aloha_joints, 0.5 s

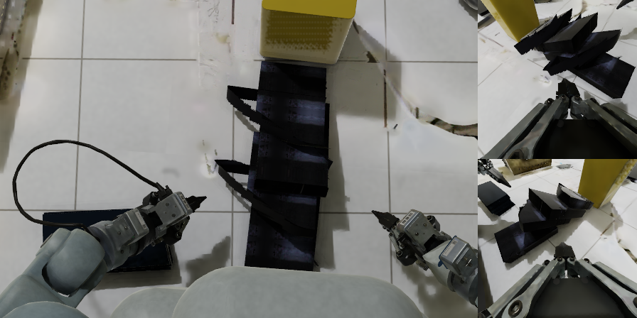R joints -103 41 18 102 11 2 -22, 234 -195 122, 46 57 -68, 79 -61 2, 0. L joints 99 -53 -14 -105 0 7 24, 239 110 120, 44 -59 -68, -82 -58 -2, 0. Camera 99 36 1434, 16 1 -99, 7 -100 0
[1.728, -0.929, -0.251, -1.840, 0.005, 0.131, 0.416, 0.00, -1.794, 0.724, 0.307, 1.774, 0.196, 0.041, -0.388, 0.00]

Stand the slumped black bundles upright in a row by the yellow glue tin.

[1.589, -0.909, -0.144, -1.751, 0.066, 0.102, 0.534, 0.00, -1.668, 0.744, 0.191, 1.714, 0.106, 0.036, -0.465, 0.00]
